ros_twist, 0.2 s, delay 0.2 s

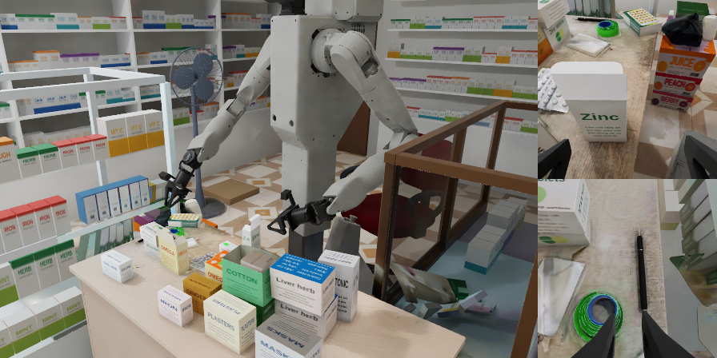R 557 -207 131, 64 19 -75, 29 -96 1, 20. L 286 179 136, 43 -80 -42, -88 -48 1, 85. Base. Head 0 66. Camera 1055 1336 813, -51 -79 -34, -84 54 0

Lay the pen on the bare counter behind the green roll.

finished: true
